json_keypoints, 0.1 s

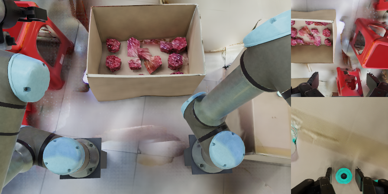R 311 -607 422, 0 0 -100, -98 -22 0, 47. L 368 322 814, 48 0 -88, 0 100 -1, 87. Camera -47 4 1377, 29 -1 -96, -4 -100 0
{"right": {"points": [311.0, -607.3, 541.9, 343.4, -599.5, 421.9, 278.1, -614.0, 422.0]}, "left": {"points": [310.7, 323.0, 919.7, 367.9, 376.1, 813.9, 368.1, 268.6, 814.6]}}

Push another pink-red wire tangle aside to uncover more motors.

{"right": {"points": [310.9, -607.2, 542.2, 343.1, -599.4, 422.1, 278.0, -613.9, 422.2]}, "left": {"points": [310.7, 323.0, 919.7, 367.9, 376.2, 813.9, 368.1, 268.6, 814.6]}}
